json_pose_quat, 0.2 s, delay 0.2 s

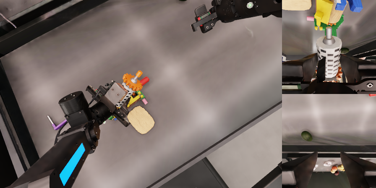R 445 -296 324, 48 -6 -87, 10 100 -1, 46. L 431 8 168, 19 -76 -63, 98 20 6, 46. Camera 298 22 767, 16 -11 -98, -58 -81 -1
{"right": {"position": [0.445, -0.296, 0.324], "rotation": [0.252, 0.046, 0.967, -0.017], "gripper": 0.046}, "left": {"position": [0.431, 0.008, 0.168], "rotation": [0.352, 0.582, 0.689, -0.252], "gripper": 0.046}}

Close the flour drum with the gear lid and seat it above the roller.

{"right": {"position": [0.445, -0.300, 0.328], "rotation": [0.250, 0.048, 0.967, -0.025]}, "left": {"position": [0.456, 0.013, 0.177], "rotation": [0.174, 0.639, 0.726, -0.183], "gripper": 0.000}}
